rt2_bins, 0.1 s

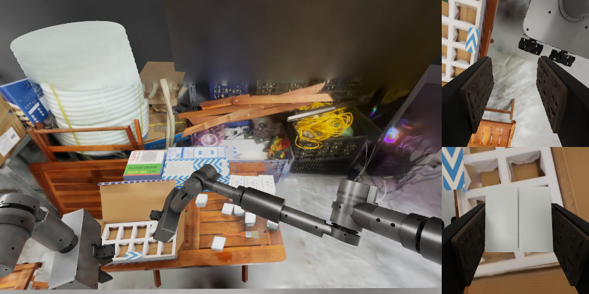R 435 222 106, 4 49 -87, 100 -10 0, 42. L 255 287 252, 2 -6 -100, -94 -34 1, 34. Base. Camera 81 1 829, 73 0 -68, 0 -100 0

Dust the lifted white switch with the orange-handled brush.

0 129 128 125 128 127 129 138 128 128 128 128 128 128 145 128 128 128
